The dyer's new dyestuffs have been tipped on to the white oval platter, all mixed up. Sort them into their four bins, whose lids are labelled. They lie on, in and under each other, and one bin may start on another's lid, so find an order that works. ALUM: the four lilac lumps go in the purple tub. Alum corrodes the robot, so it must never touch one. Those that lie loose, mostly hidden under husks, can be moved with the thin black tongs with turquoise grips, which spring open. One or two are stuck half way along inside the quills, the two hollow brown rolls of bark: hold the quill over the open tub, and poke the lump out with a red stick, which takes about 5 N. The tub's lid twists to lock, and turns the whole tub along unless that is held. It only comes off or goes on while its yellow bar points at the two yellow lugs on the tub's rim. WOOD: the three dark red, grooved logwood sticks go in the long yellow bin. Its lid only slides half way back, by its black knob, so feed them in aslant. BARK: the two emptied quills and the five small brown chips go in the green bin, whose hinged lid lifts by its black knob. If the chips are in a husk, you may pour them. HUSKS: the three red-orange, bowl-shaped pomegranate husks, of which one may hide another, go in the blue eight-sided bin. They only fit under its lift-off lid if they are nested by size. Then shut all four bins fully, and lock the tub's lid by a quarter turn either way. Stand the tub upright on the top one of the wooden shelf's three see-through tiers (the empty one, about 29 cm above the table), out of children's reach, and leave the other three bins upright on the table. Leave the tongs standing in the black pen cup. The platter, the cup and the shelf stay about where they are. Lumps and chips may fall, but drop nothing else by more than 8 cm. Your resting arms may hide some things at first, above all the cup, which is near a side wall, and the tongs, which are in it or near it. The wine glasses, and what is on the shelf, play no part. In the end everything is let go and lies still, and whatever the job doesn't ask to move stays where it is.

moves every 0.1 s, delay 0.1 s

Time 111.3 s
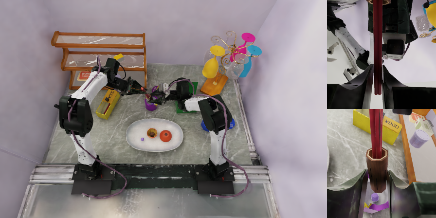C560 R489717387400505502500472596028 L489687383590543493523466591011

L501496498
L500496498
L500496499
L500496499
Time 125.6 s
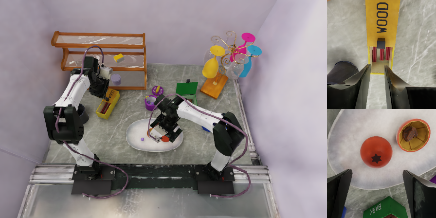C560 R519726342471593478423491563084 L432711391510593535595501468023

R504501500498503497500 L504501502500501500512
R502501499498502497500 L505501502
R502501499498502497500 L504501502
R502501499498502497500 L504501503
R502501499498502497500 L504501502
R502501499498502497500 L504501502
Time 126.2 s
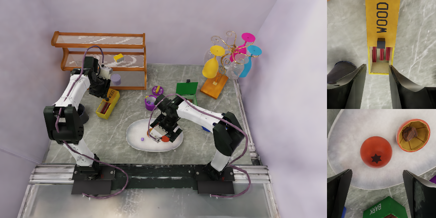C560 R519726342471593478423491563084 L432711391510593535595501468036

R502501499498502498500 L503501502
R502502499498502498500 L502501502
R502503499 L500501502
R501503499 L500500502
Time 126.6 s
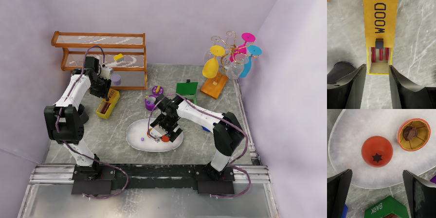C560 R519726341472593478424493564084 L433711391511593535595501468036

R500503500 L500500502
L500500502
L500499502
L500498502
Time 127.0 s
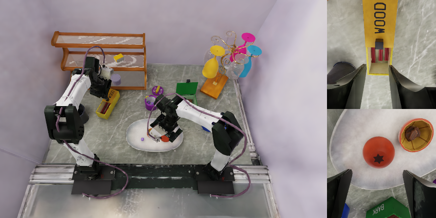C560 R520726341473593477424494565084 L433711392511593534595501468036

L500498502
L500498502
hold
hold
hold
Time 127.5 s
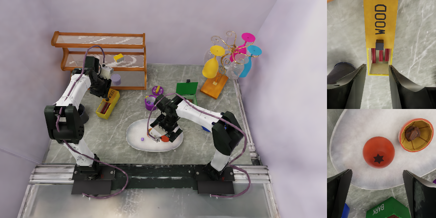C560 R520726341473593477424494565084 L433711392511593535595501468036

hold
R497510504503500499500 L501509506501500500500
R495520506505501499500 L503517513503500500500
R495532505505501497500 L505529515
R497541500504502495500 L507540512501500499500
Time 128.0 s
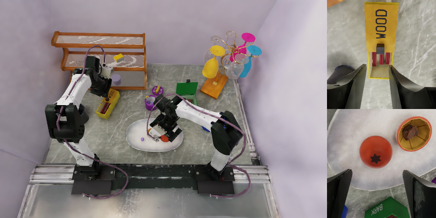C560 R519729343473594479425493566084 L433712395511592537594502467036

R498536497502501495500 L506541504498500499500
R498529495501500497500 L504537500497500499500
R498519496500499500500 L501525498
R499515496 L500518496498499499500
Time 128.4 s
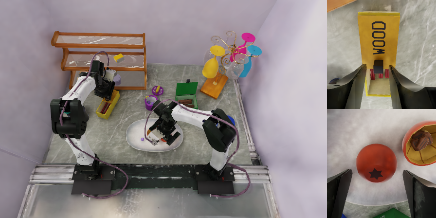C560 R519739342477595479425497567084 L435722397511593536594502466036

R499508496 L499509494
R500502496499498501500 L499502493
R500499496 L499502492
R500499496 L500502492
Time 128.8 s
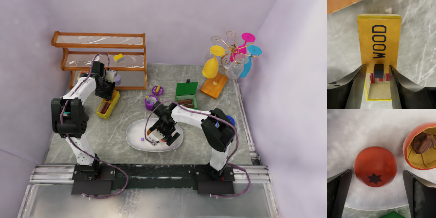C560 R519741342477595480426496567084 L435724398511592537594502466036

R499499495 L500502492
R499499495 L500502492
R499499495 L500502492
R499499495 L500502492
R499499495 L500502494
R500499496 L500501495
R500499496 L500501496
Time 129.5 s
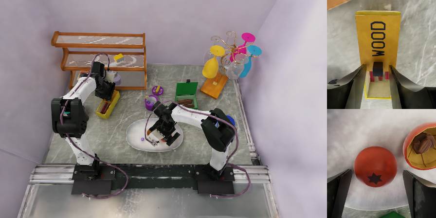C560 R519741342477595480425496566084 L435724397511593535594501466036

R500500496 L500501497
R500500497 L500501498
R500500498
R500500498
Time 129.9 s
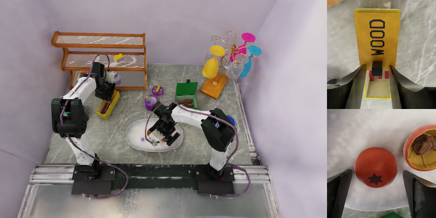C560 R519741342477595479425496566084 L435725396511593534594501466036

hold
hold
L500498501
L500498501
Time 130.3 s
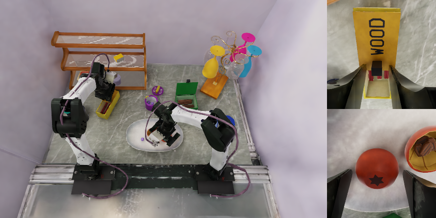C560 R519741341477595478424497565084 L435725396512593534594500467036

L500498501
L500498501
R500499500500501500472 L500498501501500500465
R500499500500501500472 L500498501501500500465
R500499500500501501480 L500498501501500500477
R500499500500501501488 L501498501501501500486
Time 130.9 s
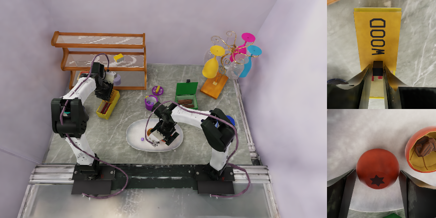C560 R519741341477595478424497565069 L435725396512593534594500467016

R500499500500501500488 L501498501501501500486
R501499500500501500488 L501498501501501500486
R502492499499501499490 L500498499
R504485497499500498490 L499499496
R505472496498501498490 L495498490502502500490
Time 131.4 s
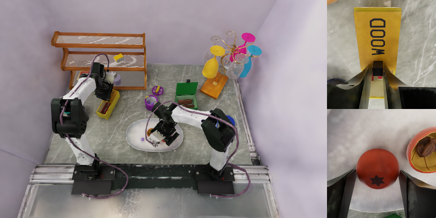C560 R520741340478595477424498565069 L434725395512593534594500467016

R503460497 L492498485503502500490
R512452501499507501490 L490498479503503500490
R523449501498512502490 L489498477504503499490
R545461496496519501490 L489498476503503499490
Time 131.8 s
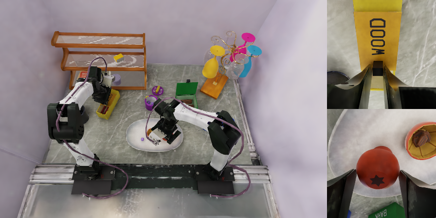C560 R522729339476594478426497567069 L432725387512593534594500467016

R560472494495524501490 L489499475503503500490
R568492497496524503490 L491499477502503500490
R569507500498522504490 L491500477
R561525511502520505490 L493500485501502500490
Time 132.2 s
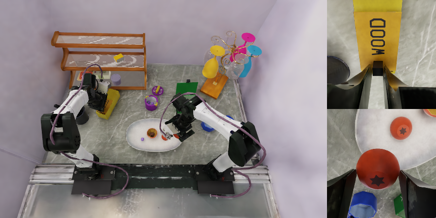C560 R539722338468593483443495582069 L429725378512593534594499467016

R553537520507517506490 L495500490
R541545520507514505490 L497500498500501501490
R534547519507511503490 L499500501
R520540513504506501490 L500499504500500501515
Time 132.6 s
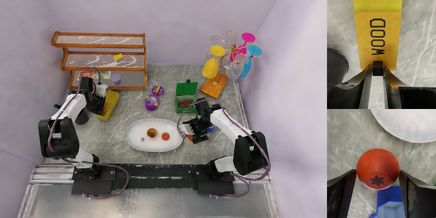C560 R557733337463592490464495593069 L427725374513593534594499467016

R511535508500502499490 L501499506500500501515
R503525504 L501499504500500501514
R501518502498500498490 L500500503499501501500
R501509503 L499490499
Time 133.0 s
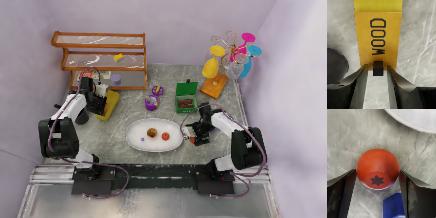C560 R561742337463592491468496595069 L427725374513593534594499467030

R501504505 L499481496498501501500
R501502505 L499475499499501501500
R501501505 L498473504501500502500
R501501505 L498483504
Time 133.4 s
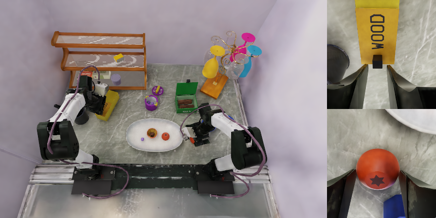C560 R561742337463592491468496595069 L427720373513593535594500467030

R501501505 L499493501
R501501505 L499498500
R501501505 L499498502
R501501505 L499498503
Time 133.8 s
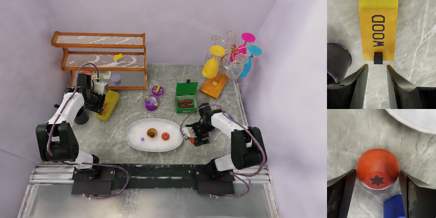C560 R561742337463592491468496595069 L427718373513593535594500467030

R501501504 L499498503
R502501502 L498498504
R502501501 L498500502
R502501501 L498503501
